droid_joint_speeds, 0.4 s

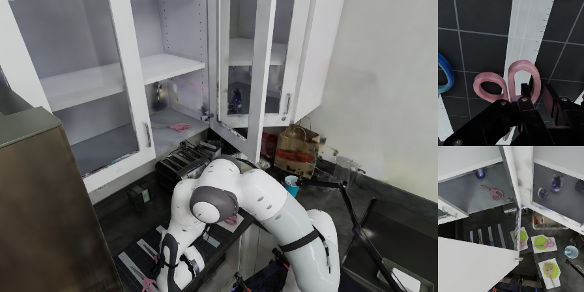R joints 39 47 3 -131 25 203 -9, 469 324 24, 38 16 -91, -39 92 0, 22. Camera -211 460 1067, 71 -46 -54, -55 -84 0

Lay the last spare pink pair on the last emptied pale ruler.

[-0.03, -0.66, -0.14, -0.37, -0.02, -0.28, -0.09, 0.75]
